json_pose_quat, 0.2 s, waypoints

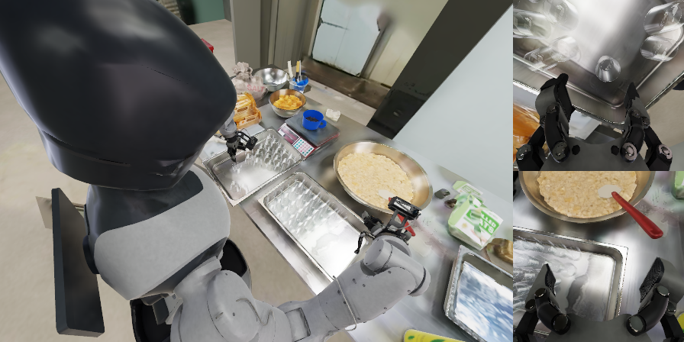R 559 -354 256, 78 20 -59, 26 -97 2, 121. L 353 295 154, 13 -14 -98, -84 -55 -3, 74. Camera 81 -256 843, 34 48 -81, 81 -58 0
{"right": {"position": [0.559, -0.354, 0.256], "rotation": [0.053, -0.883, -0.120, -0.451], "gripper": 0.121}, "left": {"position": [0.353, 0.295, 0.154], "rotation": [0.029, 0.875, -0.475, 0.089], "gripper": 0.074}}

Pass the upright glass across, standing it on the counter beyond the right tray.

{"left": {"position": [0.330, 0.289, 0.125], "rotation": [0.005, 0.845, -0.534, -0.044], "gripper": 0.073}}
